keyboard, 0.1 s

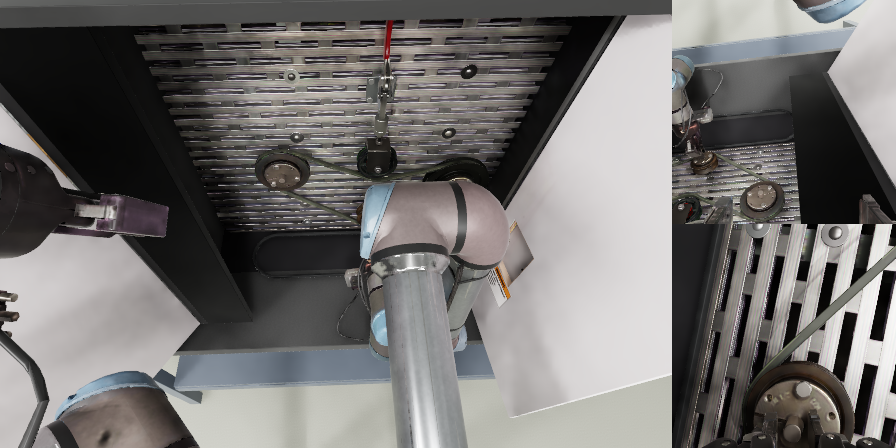R 102 799 541, -4 19 98, -20 -96 18, 24. L -222 297 209, 3 88 48, -100 -1 8, 88. Camera 939, 0 82 57, 100 0 0

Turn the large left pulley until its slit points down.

R> a12 r11 s9 i1 z7
